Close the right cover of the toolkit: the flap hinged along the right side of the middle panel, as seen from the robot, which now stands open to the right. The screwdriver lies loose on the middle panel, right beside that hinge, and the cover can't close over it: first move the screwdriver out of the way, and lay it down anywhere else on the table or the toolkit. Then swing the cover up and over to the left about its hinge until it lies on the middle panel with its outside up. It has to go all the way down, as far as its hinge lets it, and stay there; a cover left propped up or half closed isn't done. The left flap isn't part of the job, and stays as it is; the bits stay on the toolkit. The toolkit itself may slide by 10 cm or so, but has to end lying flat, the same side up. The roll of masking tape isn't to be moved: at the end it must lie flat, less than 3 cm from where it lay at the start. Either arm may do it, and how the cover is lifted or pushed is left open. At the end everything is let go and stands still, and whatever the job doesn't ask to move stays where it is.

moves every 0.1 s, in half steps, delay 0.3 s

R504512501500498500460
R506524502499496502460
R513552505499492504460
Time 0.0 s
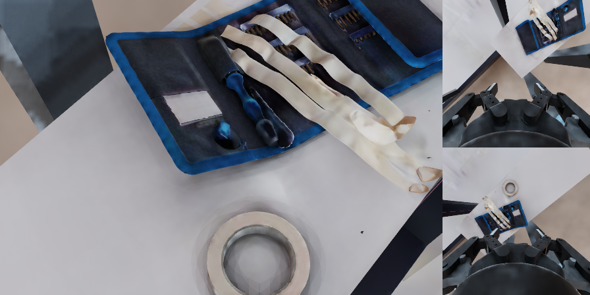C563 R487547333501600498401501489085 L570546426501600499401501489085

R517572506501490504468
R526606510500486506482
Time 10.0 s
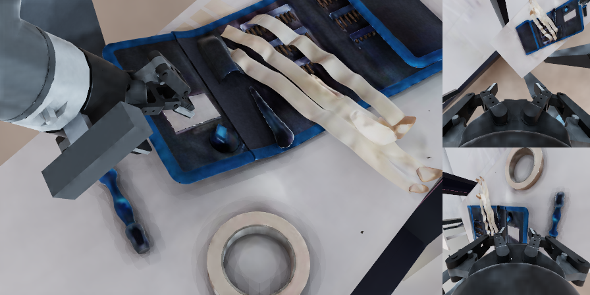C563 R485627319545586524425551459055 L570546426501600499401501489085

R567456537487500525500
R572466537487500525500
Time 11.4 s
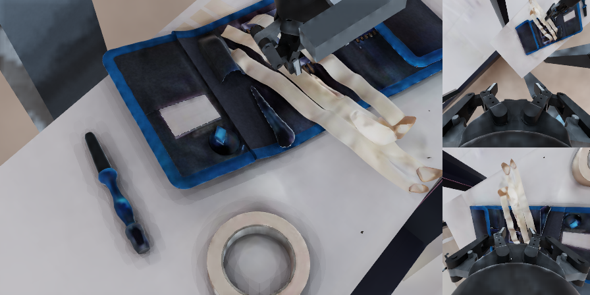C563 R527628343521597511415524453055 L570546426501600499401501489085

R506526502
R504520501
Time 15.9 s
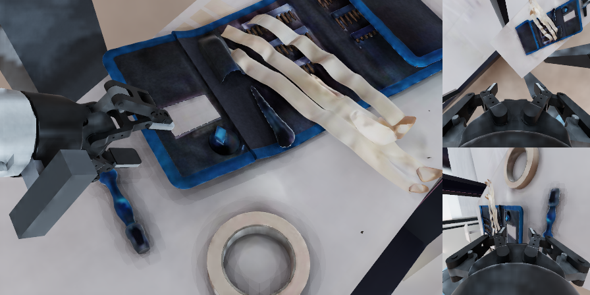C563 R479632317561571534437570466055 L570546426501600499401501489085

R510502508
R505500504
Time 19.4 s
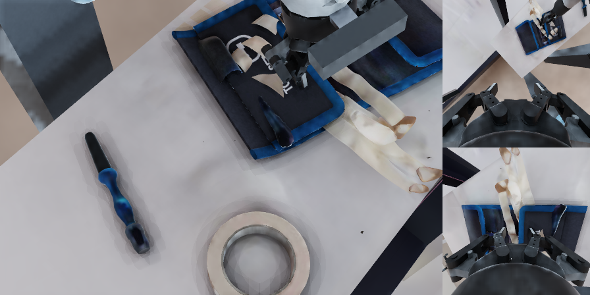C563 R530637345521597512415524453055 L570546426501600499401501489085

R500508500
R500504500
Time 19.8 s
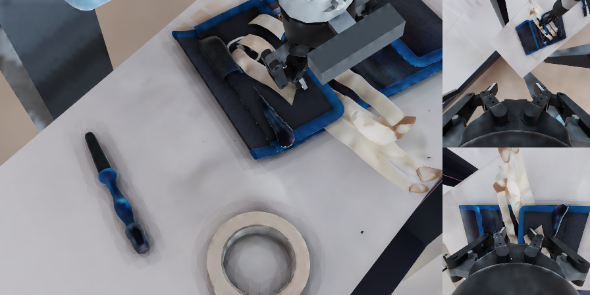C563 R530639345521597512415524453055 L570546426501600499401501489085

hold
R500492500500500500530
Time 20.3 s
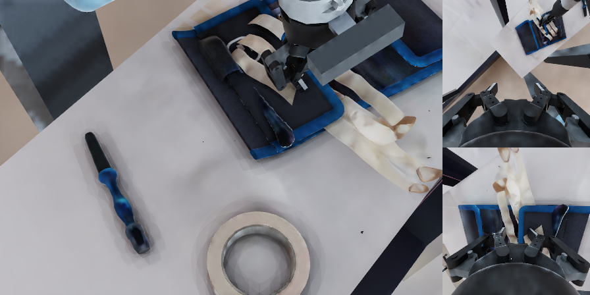C563 R530639345521597512415524453055 L570546426501600499401501489085

R483414489495500509506
R467404479491500514500
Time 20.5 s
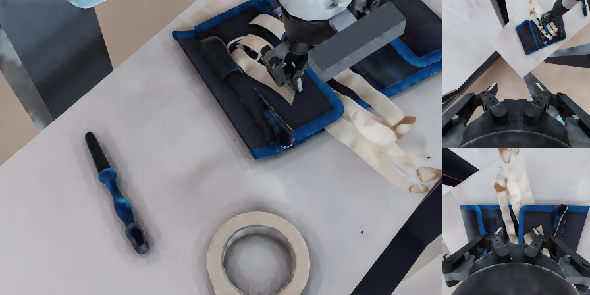C563 R530638345521597512415524453073 L570546426501600499401501489085

R450398469489500519500
R444402467487500523500
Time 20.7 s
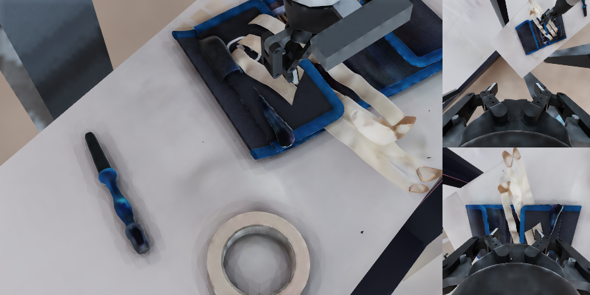C563 R529632345520597512415523453084 L570546426501600499401501489085

R448416468488500521500
R456428473487500519500
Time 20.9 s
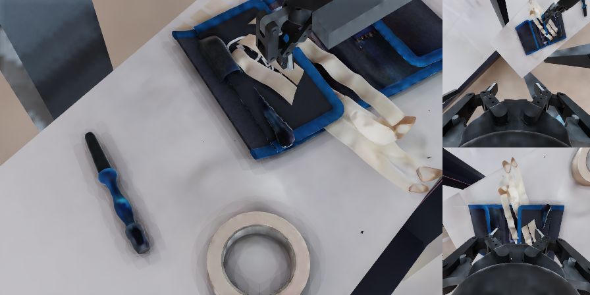C563 R526623343515598509414517453085 L570546426501600499401501489085

R471452481491500512500
R481466487495500509500
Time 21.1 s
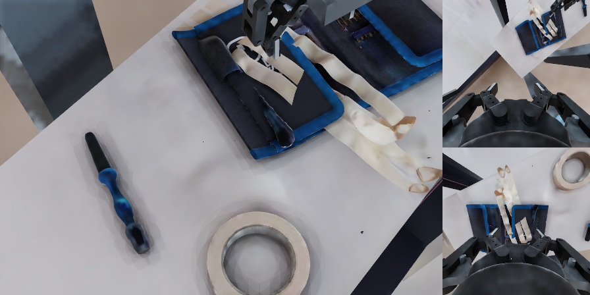C563 R521615340508600505413509452085 L570546426501600499401501489085

R492486493
R497492497
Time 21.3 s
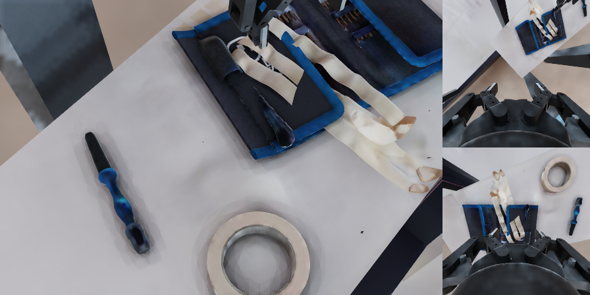C563 R517609338502600502412503452085 L570546426501600499401501489085

R499498497
hold
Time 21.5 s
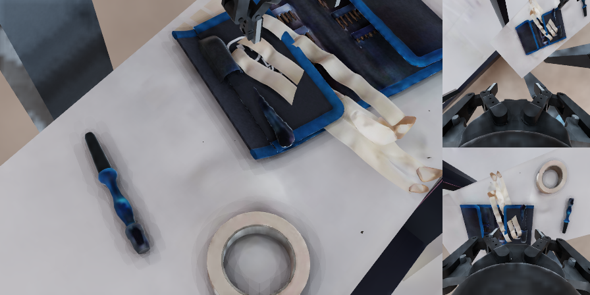C563 R516607337500600501412500452085 L570546426501600499401501489085

hold
hold
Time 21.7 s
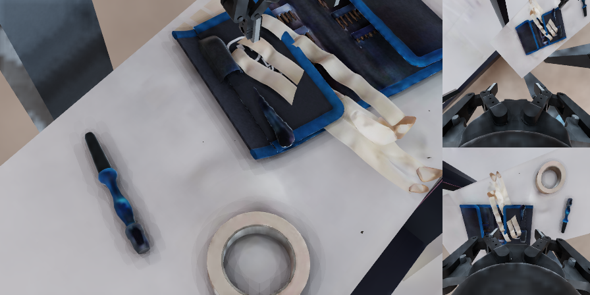C563 R515606337500600500412500452085 L570546426501600499401501489085

hold
hold
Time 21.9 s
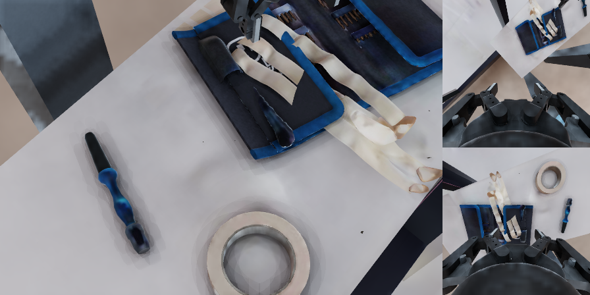C563 R515606337500600500412500452085 L570546426501600499401501489085

hold
hold
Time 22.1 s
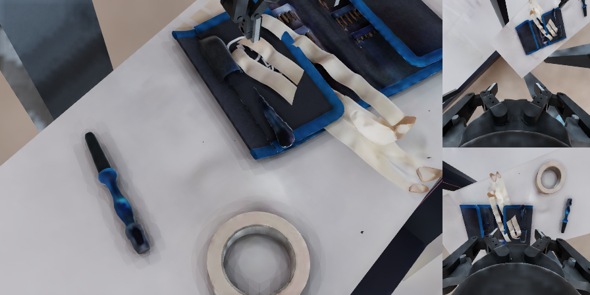C563 R515606337500600500412500452085 L570546426501600499401501489085

hold
hold
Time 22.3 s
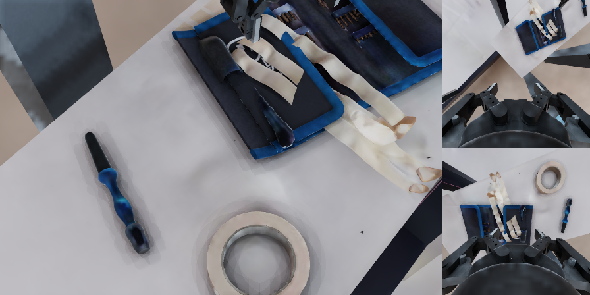C563 R515606337500600500412500452085 L570546426501600499401501489085

hold
hold
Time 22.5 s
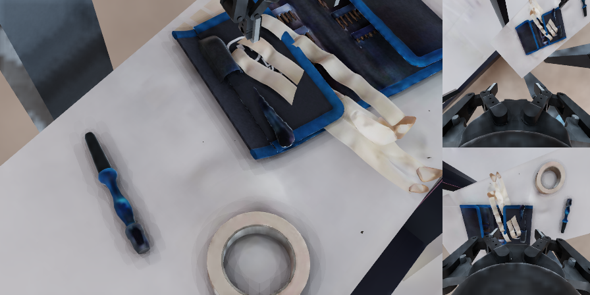C563 R515606337500600500412500452085 L570546426501600499401501489085

hold
hold
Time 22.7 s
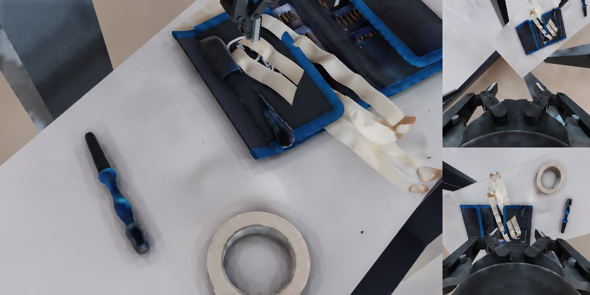C563 R515606337500600500412500452085 L570546426501600499401501489085

done
